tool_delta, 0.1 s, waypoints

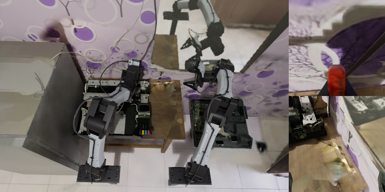R 269 835 594, -85 42 31, 35 2 94, 98. L -63 856 655, -7 44 90, 98 22 -3, 10. Camera 994, 2 87 49, 100 -2 0

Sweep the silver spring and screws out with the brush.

R500500500499499501501 L505520499498497495490
